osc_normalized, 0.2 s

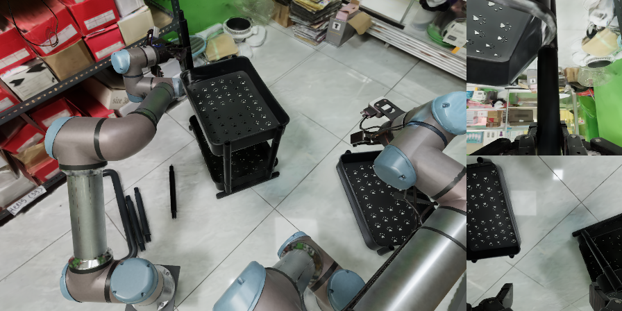R 375 -359 599, 45 1 -89, -2 100 0, 88. L 899 279 536, 74 -62 -27, 64 77 0, 27. Camera -97 14 1209, 55 3 -83, 6 -100 0

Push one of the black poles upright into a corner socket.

[0.000, 0.000, 0.000, 0.000, 0.000, 0.000, -1.00, 0.000, 0.000, 0.002, 0.000, -0.007, 0.002, -0.11]
